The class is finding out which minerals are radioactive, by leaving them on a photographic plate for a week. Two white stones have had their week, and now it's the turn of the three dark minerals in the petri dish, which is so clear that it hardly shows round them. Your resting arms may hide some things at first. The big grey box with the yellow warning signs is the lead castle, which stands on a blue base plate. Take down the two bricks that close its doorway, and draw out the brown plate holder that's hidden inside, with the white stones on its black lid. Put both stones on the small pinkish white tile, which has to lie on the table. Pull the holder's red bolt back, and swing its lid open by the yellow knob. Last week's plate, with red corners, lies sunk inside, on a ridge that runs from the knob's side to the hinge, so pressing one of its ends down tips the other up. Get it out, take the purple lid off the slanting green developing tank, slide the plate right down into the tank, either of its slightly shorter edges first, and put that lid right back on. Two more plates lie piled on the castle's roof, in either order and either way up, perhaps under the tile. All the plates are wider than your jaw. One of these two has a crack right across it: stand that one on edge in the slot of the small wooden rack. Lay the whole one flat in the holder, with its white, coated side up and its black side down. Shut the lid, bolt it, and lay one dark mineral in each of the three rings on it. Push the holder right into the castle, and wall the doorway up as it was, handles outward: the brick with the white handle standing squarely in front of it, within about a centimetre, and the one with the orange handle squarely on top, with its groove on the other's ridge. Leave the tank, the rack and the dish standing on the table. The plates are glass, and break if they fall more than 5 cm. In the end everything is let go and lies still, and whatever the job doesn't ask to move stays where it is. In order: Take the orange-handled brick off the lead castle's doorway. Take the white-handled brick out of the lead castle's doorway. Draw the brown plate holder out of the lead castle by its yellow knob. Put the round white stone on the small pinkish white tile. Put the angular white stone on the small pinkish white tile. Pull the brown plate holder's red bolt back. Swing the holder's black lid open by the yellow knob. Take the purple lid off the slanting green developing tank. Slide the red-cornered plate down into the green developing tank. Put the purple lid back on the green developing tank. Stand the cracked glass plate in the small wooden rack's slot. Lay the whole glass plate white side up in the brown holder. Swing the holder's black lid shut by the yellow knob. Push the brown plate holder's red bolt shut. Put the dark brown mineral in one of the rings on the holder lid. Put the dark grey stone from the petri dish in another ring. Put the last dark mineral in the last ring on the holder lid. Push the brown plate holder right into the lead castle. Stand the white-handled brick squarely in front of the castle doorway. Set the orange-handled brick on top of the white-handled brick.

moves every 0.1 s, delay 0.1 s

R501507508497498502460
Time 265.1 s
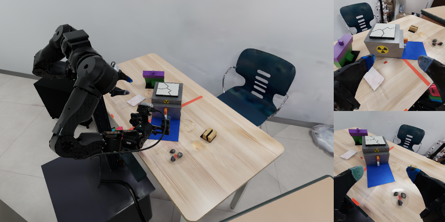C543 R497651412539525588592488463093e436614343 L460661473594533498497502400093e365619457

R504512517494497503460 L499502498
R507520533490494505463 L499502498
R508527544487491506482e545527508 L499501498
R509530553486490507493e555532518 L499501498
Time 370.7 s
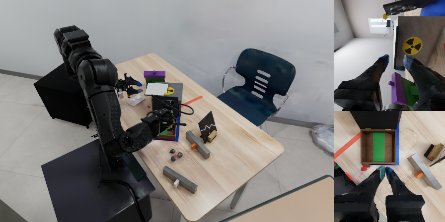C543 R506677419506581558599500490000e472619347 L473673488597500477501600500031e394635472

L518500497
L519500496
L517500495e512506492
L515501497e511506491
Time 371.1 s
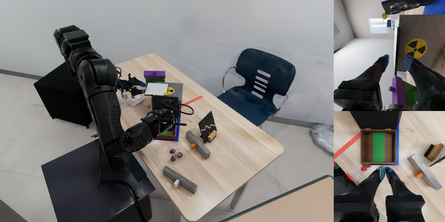C543 R506677419506581558599500490000e472619347 L480673486597500476501600502031e398637471

L508500500
L503500501
L500501501500500501469
L500501501500500501469
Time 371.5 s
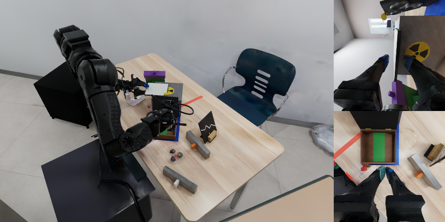C543 R506677419506581558599500490000e472619347 L482673486597499477501600501017e401638470

L500500501500500501483
L500500501499499501495
L500501500499499501495
L499500500500500500495
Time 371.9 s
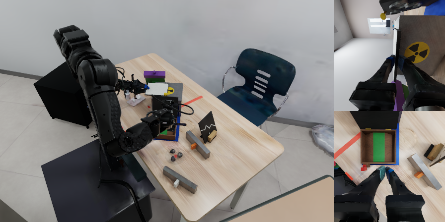C543 R506677419506581558599500490000e472619347 L483673486597500478500600500006e401638470

hold
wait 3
L497495500
L495490500
L487482501
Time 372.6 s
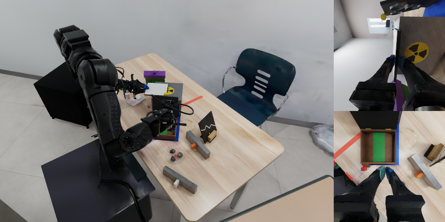C543 R506677419506581558599500490000e472619347 L481672486597501477499600500006e397637469

L480477501
L481467490501502501495
L486458478501503502495e461486487
L490454460502507500495e465485483
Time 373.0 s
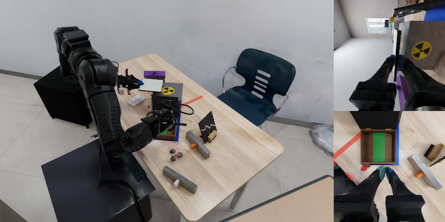C543 R506677419506581558599500490000e472619347 L475663484597504477496600500006e386634468

L492456450502508500495
L498472440503510502495
L503486436504511502495
L511507438505510504495
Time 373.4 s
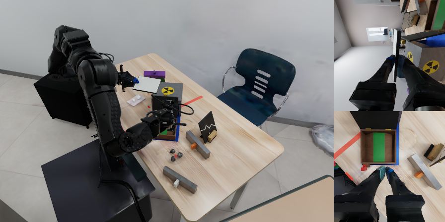C543 R506677419506581558599500490000e472619347 L473651462593511465491599507006e377629462

L516523444507507506495
L521537458508501509495e519514500
L525545469508496511495e526511525
L522549479506493513495
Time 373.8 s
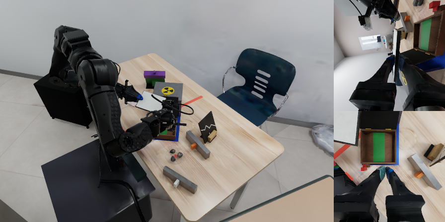C543 R506677419506581558599500490000e472619347 L481665444590527466478596517006e382633459

L519548485504491514495
L516534491501491511495
L513521492500494507495
L508509497500496502495e511504502
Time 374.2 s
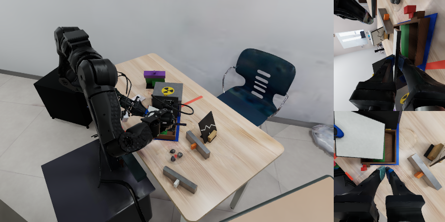C543 R506677419506581558599500490000e472619347 L486682440587544478459590517006e390637461

L504501497e506501506
L502498499
L503497500
L502497500
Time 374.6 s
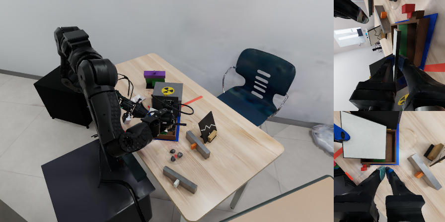C543 R506677419506581558599500490000e472619347 L487683440587545479458589517006e392638462

L502497499
L502498499
L502498499
hold
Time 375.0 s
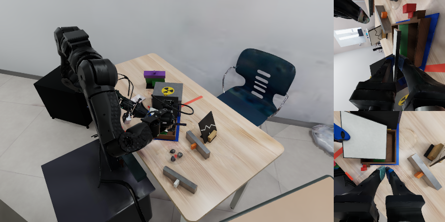C543 R506677419506581558599500490000e472619347 L487682440587544479459590517006e392638462

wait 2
L503504498499500500495
L506507496498501499495
L507509494
L506509494498500500495e513502508
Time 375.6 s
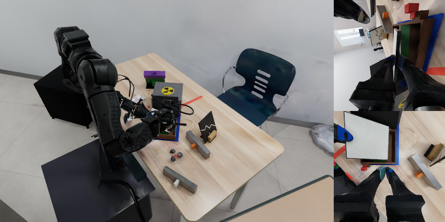C543 R506677419506581558599500490000e472619347 L489684439588542478461590516006e395639462

L505507495497498501495e513501511
L504505497497499500495
L502506498496499500495
L503506499495498501495
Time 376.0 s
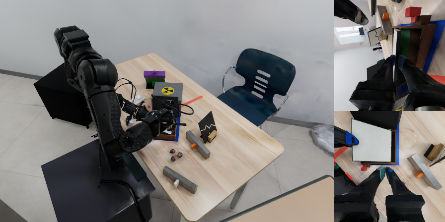C543 R506677419506581558599500490000e472619347 L491686437588541478460591511006e398639464

L505506499495498501495e510501506
L506507498496499501495e513501507
L506508500
L506510501
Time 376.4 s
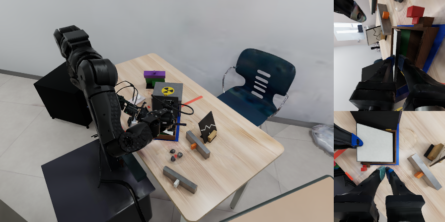C543 R506677419506581558599500490000e472619347 L493688437589541478459591504006e401640465

L505506499
L502502499
hold
hold
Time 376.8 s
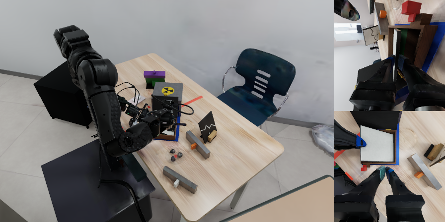C543 R506677419506581558599500490000e472619347 L494691437588541478458591504006e404640464

hold
R500496510502500499536 L500500499500500500517
R499491519504500499536 L500500499500500500517
R497483536507500499526 L494498501500500500513
R496478546508500499507 L488497503
R494472556511500499500e509519527 L482497505
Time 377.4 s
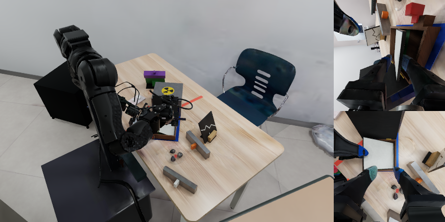C543 R505671430508577563599499489035e473624352 L492689437589540477460591504022e402639466

R495471559512500499500e509520533 L481496505e486493515
R495473556511499499500 L481494505e486492516
R496475551510499499500 L480492504
R498483536506500499500 L488495503
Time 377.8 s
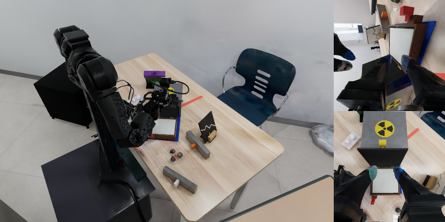C543 R503661452508567574599499489035e476630364 L486686440589540478460592504022e397637469

R498489525504500499500 L493500501
R499496511 L498501501
R500499504 L498502500
L498502501
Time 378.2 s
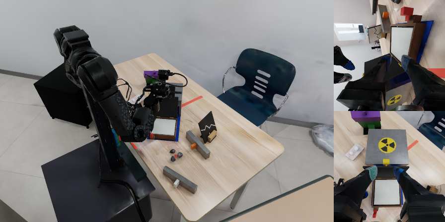C543 R503658459509564576599499489035e477633370 L485685440589540477460592504022e395636470

L498502501
L498502501
L499501501
L499501500
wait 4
R501507508
R501514516
R500517519
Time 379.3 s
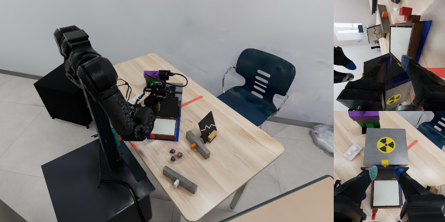C543 R503660461510565576599498489035e477633372 L484686440589540478459591504022e395636470

R501516518
R501509510500500501464
R500503503501499501464
R500500500501499500479
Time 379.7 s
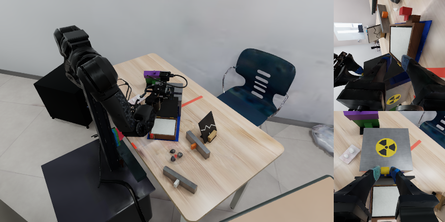C543 R504665466509564576599499489018e477635377 L484686440589540478459591504022e395636470

R500500499500500500483
R500499500500500500483
R500499500500500500483
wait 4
R498497490502500500490
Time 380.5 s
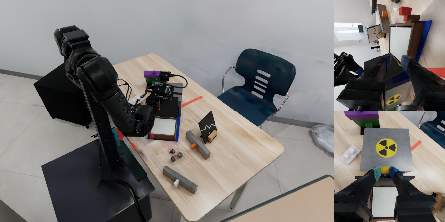C543 R504665466509565576599499489018e476634375 L484686440589540478459591504022e395636470

R497494480
R497495470503500500490
R496496466504499500490
R496500463503500500490
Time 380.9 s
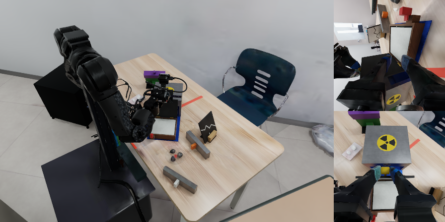C543 R503663458509562578599499489018e475633368 L484686440589540478459591504022e395636470

R495503463503500500490
R495508464503500500490
R496512466503500500490
R496517467503500500490
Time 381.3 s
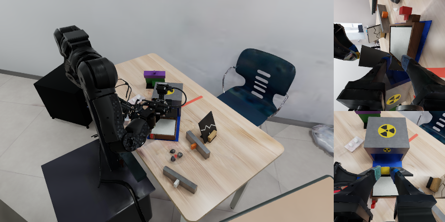C543 R501665443509558581599499489018e471627354 L484686440589540478459591504022e395636470

R497521467
R497527469501501500490
R497530471501501500490
R497536473500500501490 L501499502
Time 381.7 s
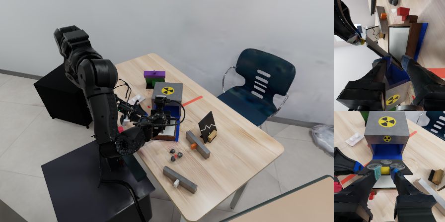C543 R500673432510551585599499489018e467623348 L483687439588542477458591504022e395636470

R497538476500500501490e501501501 L502498502
R498534484e503505506
R498531489501500500490
R499526493
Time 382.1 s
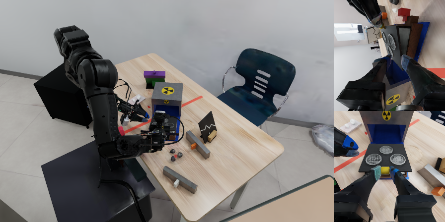C543 R499686424510550586599499489018e467624349 L484686439588541477459591504022e395636470

R499524495501501501490
R500514498500500500519
R500506499500500500519
R500501500500500500515
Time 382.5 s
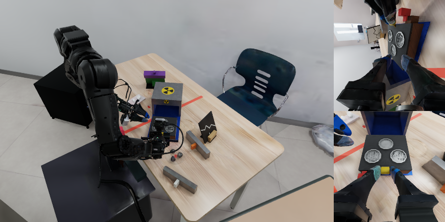C543 R499692423510549586599499489027e467627352 L484686439588541477459591504022e395636470

R499502499
R498502500
R499502500
R499501500
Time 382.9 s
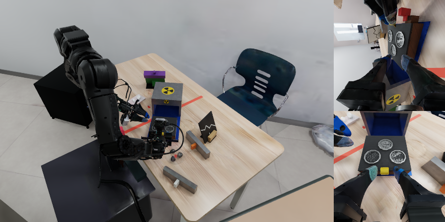C543 R499692423510549587599499489035e467627352 L484686439588541477459591504022e395636470

hold
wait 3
R499495491
R498490483
R494489477495499499465
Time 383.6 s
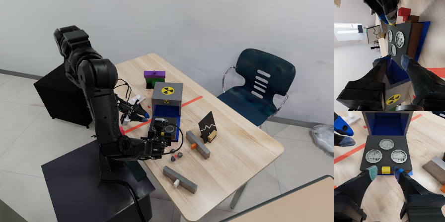C543 R498691421509549586599499490035e466625351 L484686439588541477459591504022e395636470

R491490478491498498465
R479497484486499499479
R470504488482500501500
R470506499488500504500
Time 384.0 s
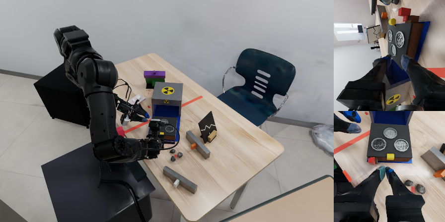C543 R491690412509566574600496491000e465618343 L484686439588541477459591504022e395636470

R479507505495502504500
R491504505498503502500
R495501503
hold
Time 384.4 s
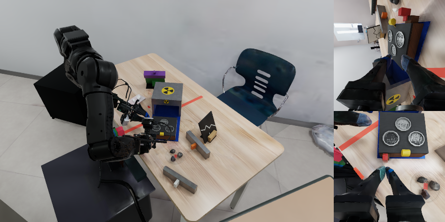C543 R486692414508570571599499490000e462618343 L484686439588541477459591504022e395636470

hold
hold
R500502505
R500503510
R501502513
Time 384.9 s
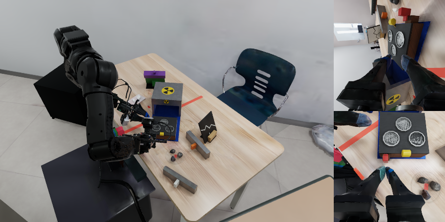C543 R486693415508570570599499489000e462619343 L484686439588541477459591504022e395636470

R502501512
R502500511
R501500511
R500500507
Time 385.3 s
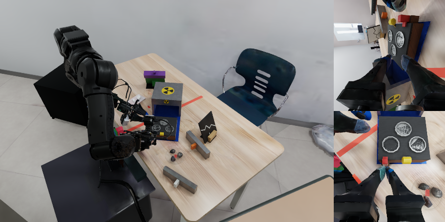C543 R487693419509571570599499489000e462621345 L484686439588541477459591504022e395636470

R500499504
R500499502
R500499502
R500499502
R500499502
R500499502
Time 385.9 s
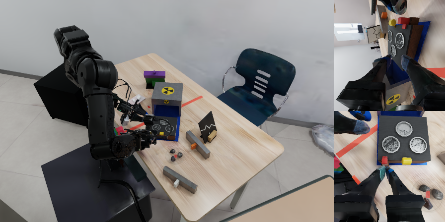C543 R487693420509571570599499489000e462621345 L484686439588541477459591504022e395636471

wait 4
R499493493501502501500 L496500505
R498486485500503501500 L492500511
R508487469493507502540 L487500519
R519489460488510503540 L484500522
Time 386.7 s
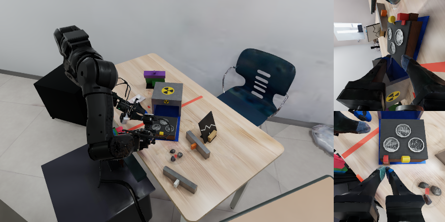C543 R487689415510572569599502484011e463617343 L481686444589541477459591504022e393635473

R534497455482512504533 L486501519
R542505453479514505513 L489501513
R544509458480514504500 L494500505
R542510462482513504500 L497500501
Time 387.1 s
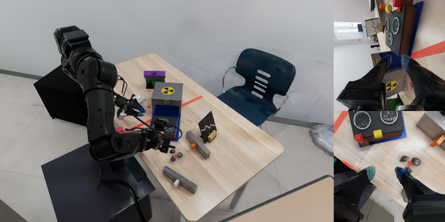C543 R499690399514586548594503467043e467611339 L477686450588541478459591505022e390632476

R531507472488509503500
R523505480492506501500
R510503489495503501500
R504501495
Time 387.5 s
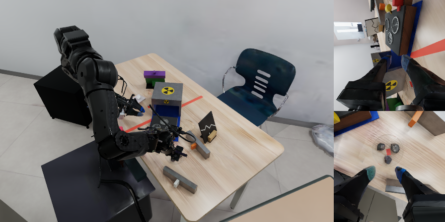C543 R510692390517593533590499456043e470612341 L477686450588541478459591505022e390632476

R499501497
R499501497
R499501497
R498501497
R498501498
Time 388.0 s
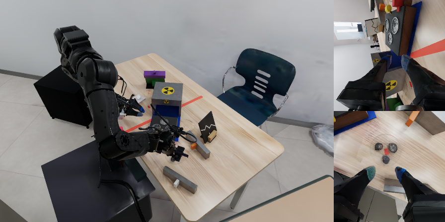C543 R511692389517593532589499455043e471613342 L477686450588541478459591504022e390632476

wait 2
R501507501
R502514503499499501500
R504519506
R505521508
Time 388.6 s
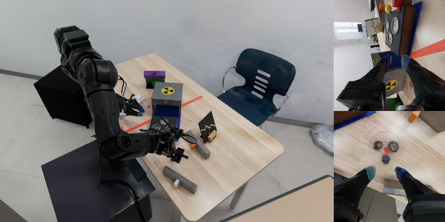C543 R511696389515594531590500456043e471615343 L477686450588541477459591504022e390632476

R504519507
R504514507
R503507504500500499460
R501502503501500499460
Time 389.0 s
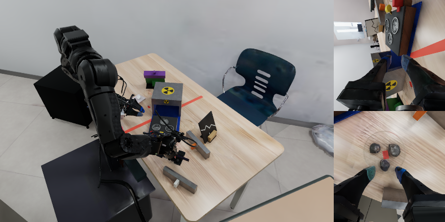C543 R512703391515594530590500456036e471621348 L477686450588541477459591504022e390632476

R501501502501500500472
R501500501500500500479
R501500501500500500479
R500500502500500499479
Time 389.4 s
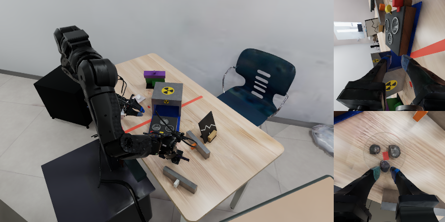C543 R512703391515594531590500456021e471621348 L477686450588541477459591504022e390632476

R500500502
hold
hold
hold
